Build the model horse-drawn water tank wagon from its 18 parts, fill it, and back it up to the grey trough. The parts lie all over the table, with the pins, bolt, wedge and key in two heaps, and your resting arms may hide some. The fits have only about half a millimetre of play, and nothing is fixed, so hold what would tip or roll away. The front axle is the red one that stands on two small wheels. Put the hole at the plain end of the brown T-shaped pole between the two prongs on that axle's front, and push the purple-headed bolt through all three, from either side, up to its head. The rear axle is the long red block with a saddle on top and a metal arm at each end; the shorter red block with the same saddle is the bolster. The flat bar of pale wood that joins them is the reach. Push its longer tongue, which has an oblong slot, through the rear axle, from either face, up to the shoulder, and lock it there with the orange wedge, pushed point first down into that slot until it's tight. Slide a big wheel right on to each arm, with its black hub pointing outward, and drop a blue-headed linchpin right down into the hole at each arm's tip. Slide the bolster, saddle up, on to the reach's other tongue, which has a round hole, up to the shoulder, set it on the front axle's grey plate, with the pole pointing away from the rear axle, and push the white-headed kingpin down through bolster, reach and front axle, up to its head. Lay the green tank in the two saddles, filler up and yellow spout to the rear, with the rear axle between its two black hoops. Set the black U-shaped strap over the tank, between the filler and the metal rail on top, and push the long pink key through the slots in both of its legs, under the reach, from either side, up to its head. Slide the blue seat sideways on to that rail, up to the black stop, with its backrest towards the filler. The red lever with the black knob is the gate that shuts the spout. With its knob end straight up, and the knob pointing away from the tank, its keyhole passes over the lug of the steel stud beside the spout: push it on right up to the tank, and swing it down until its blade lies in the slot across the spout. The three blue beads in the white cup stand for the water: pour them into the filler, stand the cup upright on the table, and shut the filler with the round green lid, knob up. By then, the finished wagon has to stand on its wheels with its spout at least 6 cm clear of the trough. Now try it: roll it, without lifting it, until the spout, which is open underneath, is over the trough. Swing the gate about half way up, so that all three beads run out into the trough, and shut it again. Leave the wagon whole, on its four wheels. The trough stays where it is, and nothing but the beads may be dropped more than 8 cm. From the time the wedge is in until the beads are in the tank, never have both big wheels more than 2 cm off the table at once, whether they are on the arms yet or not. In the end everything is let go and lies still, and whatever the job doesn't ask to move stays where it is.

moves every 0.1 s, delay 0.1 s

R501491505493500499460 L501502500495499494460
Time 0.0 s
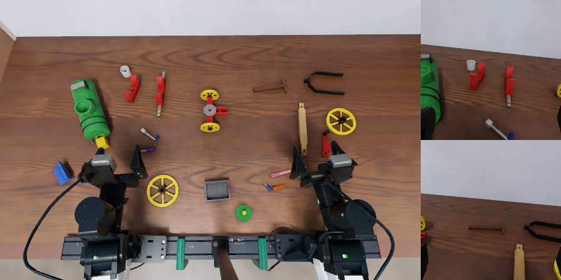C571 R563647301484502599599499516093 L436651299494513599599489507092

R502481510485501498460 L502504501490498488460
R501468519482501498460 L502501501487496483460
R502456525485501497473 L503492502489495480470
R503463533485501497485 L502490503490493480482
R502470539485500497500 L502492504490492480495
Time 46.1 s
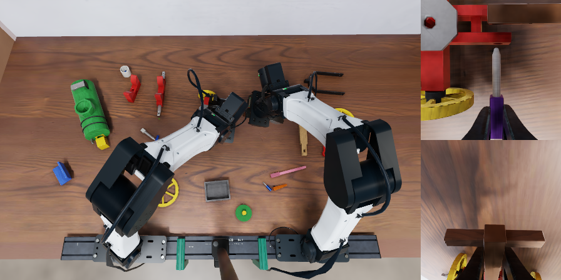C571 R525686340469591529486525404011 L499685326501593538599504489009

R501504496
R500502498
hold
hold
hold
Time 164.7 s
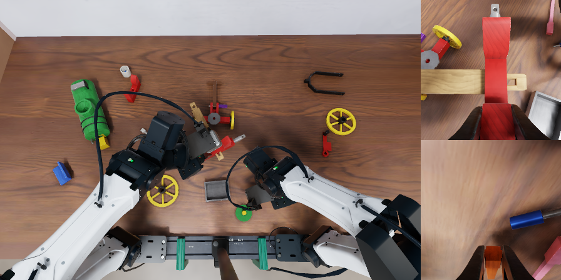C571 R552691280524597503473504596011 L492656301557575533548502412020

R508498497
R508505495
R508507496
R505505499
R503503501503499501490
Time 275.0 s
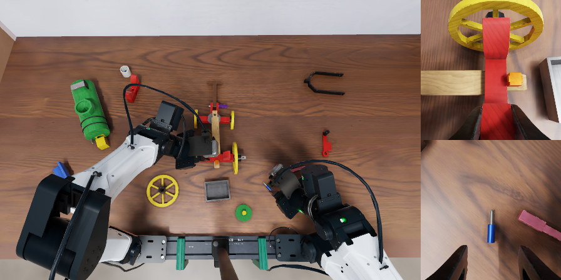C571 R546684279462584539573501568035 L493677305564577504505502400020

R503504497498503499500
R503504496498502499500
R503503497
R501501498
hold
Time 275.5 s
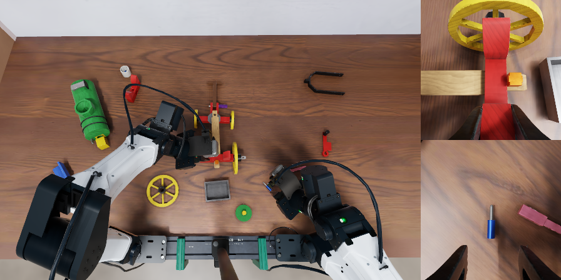C571 R547684278463585538574502567035 L493677305564577504505502400020

hold
hold
hold
R498510502
R496517504
R496518503
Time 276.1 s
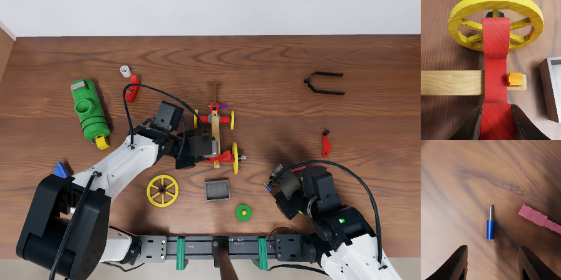C571 R547687279463584539574501567035 L493677305564577504505502400020

R497517502498499499500
R497514503
R498512503
R498508501
R498507502
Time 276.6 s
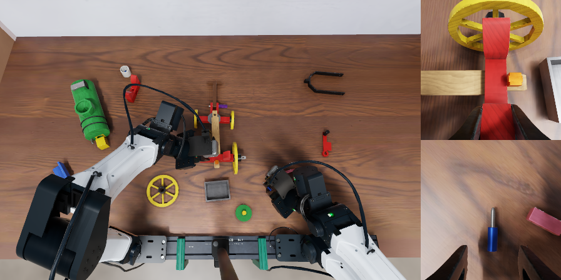C571 R546693279464585537574502567035 L493677305564577504505502400020

R498507503
R498507502
R498507502
R498506503
R498505502
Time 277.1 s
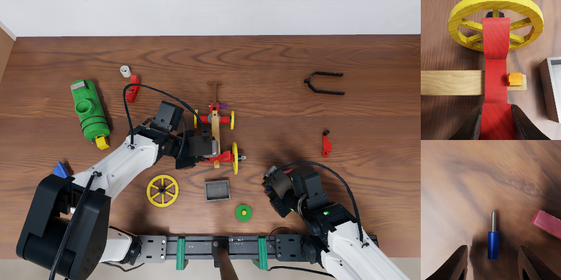C571 R546696280464585538574502567035 L493677305564577504505502400020

R498503501
R498501502
R499500502
R499500502
R499500502
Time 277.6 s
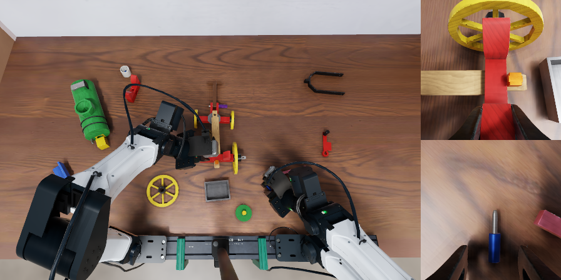C571 R545696280464585537574502567035 L493677305564577504505502400020

R499500502
hold
hold
hold
hold
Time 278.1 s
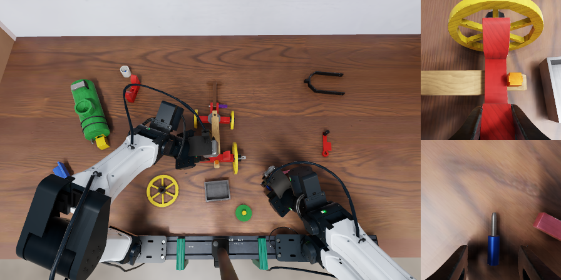C571 R545696280464585537574502567035 L493677305564577504505502400020

R500500500500500500465
R500499500500500500465
R500500500500500500489
R500500500500500500494
R500500500499500500494
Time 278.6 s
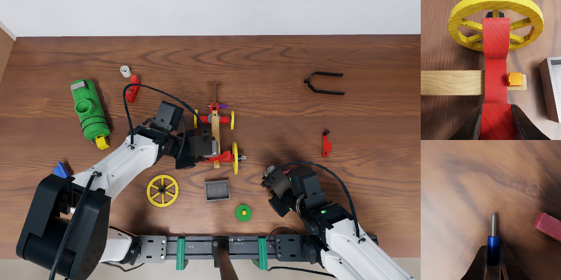C571 R545696280464585537574502567007 L493677305564577504505501400020

R500500500500500500494
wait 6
R500491500499501501494
R500482500498502501494
R498477501494505503494
R494473506492507506494
R490473510489510508494
R488476509486512510494
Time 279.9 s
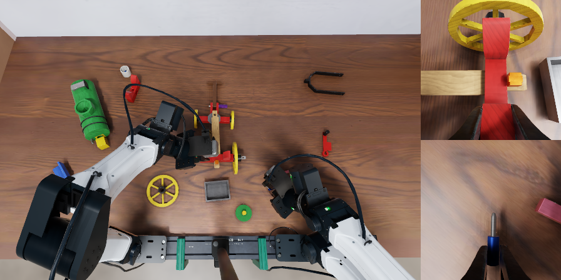C571 R546692278466589528577510563007 L493677305564577504505501400020

R487480507484513510494
R487480506483514511494
R486479508483515511494
R486479509483516511494
R486479509482516510494
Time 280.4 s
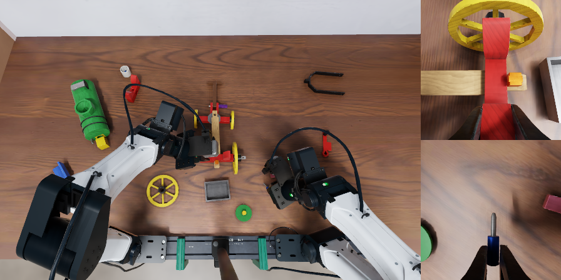C571 R543687278463592510585529544007 L493677305564577504505501400020

R486480510482516510494
R486480511483516509494
R487480511483517509494
R487480512482517509494
R487481513482517508494
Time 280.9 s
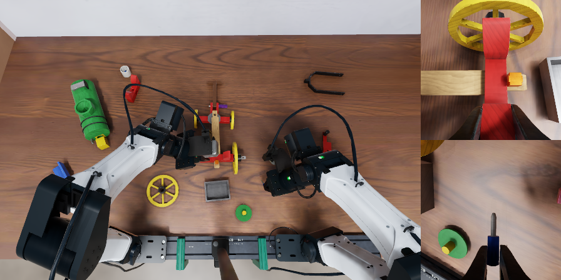C571 R539682279458591494589542517007 L493677305564577504505501400020

R487482513482517508494
R487482514482517508494
R488482515482518507494
R487482516482517507494
R488482516482518506494
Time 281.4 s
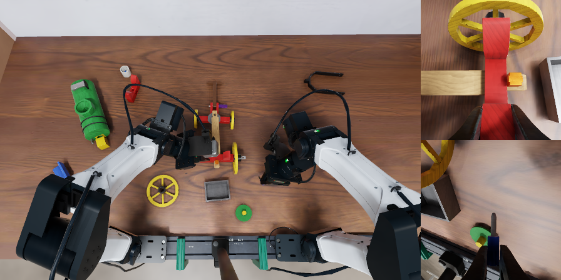C571 R536679282453586481588546490007 L493677305564577504505501400020

R488483517482518506494
R489484518482518505494
R489484518482518505494
R490485519481518505494
R490485519481518505494
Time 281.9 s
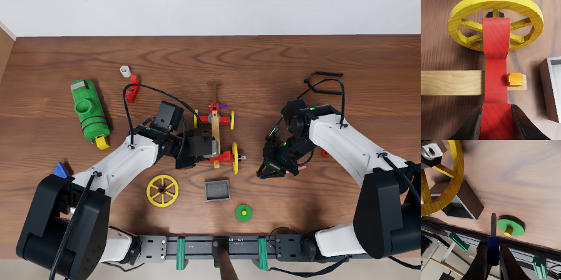C571 R532674286446578468582539458007 L493677305564577504505501400020

R490486520481518504494
R490486520481518504494
R491487522481518504494
R492488522481518504494
R493489523481518503494
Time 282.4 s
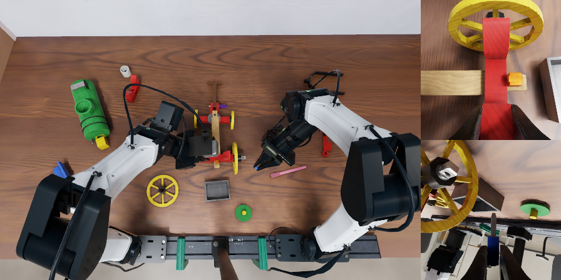C571 R530671292439568460571524434008 L493677305564577504505501400020

R493489523480518503494
R493491523481517503494
R492492523481517502494
R490495520485514502494
R489497516489511502494
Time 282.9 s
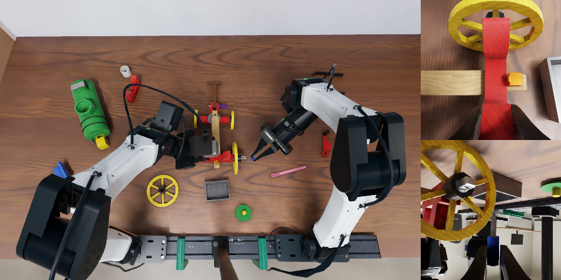C571 R527670299432558455558505419008 L493677305564577504505501400020

R490497512492509502494
R490498509495507503494
R490498508497505503494
R488500507499503503494
R490500506499503503494
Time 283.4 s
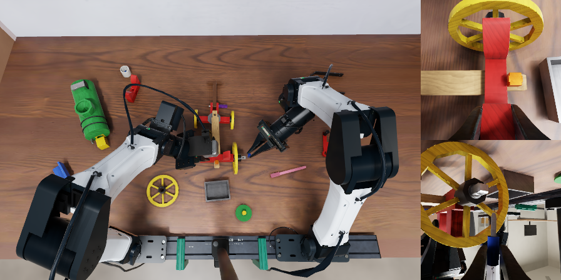C571 R525672300430556456553500415008 L493677305564577504505501400020

R492499506499503502494
R493499506499503502494
R494499505499502502494
R495498504499502503494
R496498504499502503494
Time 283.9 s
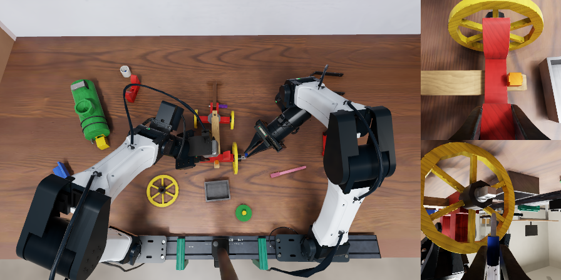C571 R523672301430556456553499415008 L493677305564577504505501400020

R496497505500502503494
R496497505500502503494
R497497504
R498498504
R499498503
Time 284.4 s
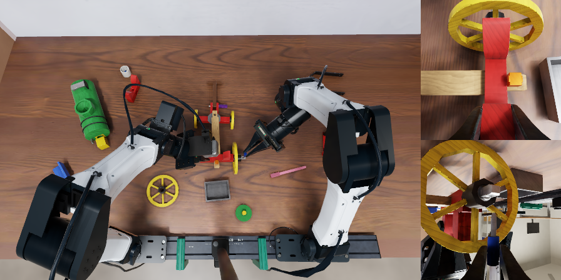C571 R523672301428554456552500414008 L493677305564577504505501400020

R500499502
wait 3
R501504501
R501507501
R501508500
R501507499
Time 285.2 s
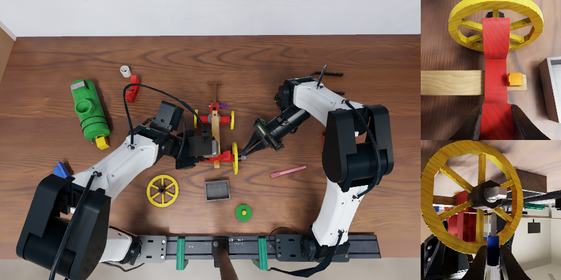C571 R522673302427554457551501414008 L493677305564577504505501400020

R501506498499500500494
R501505497
R501504497
R501503497
R501503497
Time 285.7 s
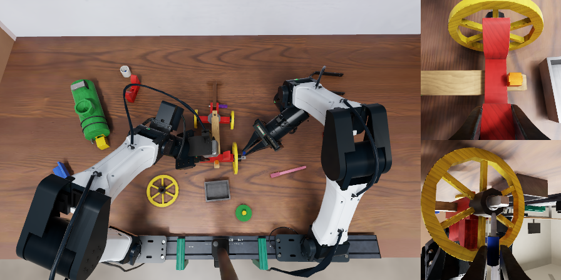C571 R522674302427554457551501414008 L493677305564577504505501400020

R501503497
R501503497
R501502497
R501502497
R501502497
R500502497
R500502498
R500502499
R500503500
R500503500
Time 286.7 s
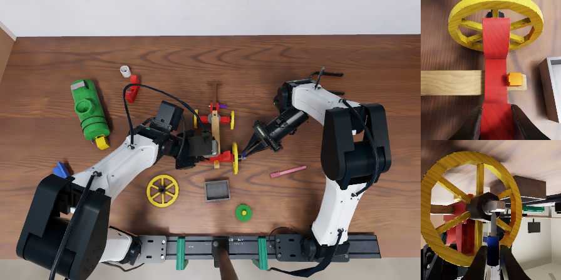C571 R522675302427553457551500414008 L493677305564577504505501400020

R500504499
R500503499
R500503500
R500502500
hold
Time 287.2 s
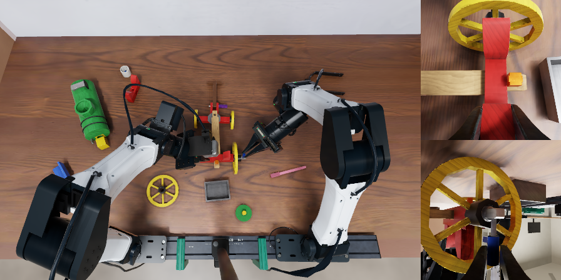C571 R522676302427553457551500414008 L493677305564577504505501400020

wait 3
R500502500
R500503500
R500505500
R501506500
R501506500
